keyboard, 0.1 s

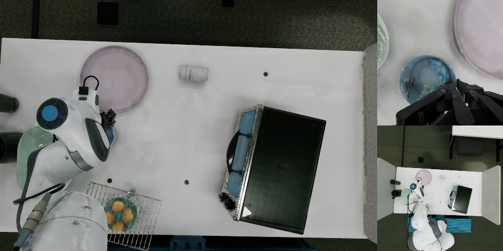R -273 884 34, 0 100 0, 72 0 69, 5. Camera 935, 3 100 4, 100 -3 0

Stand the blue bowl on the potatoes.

> s1 x5
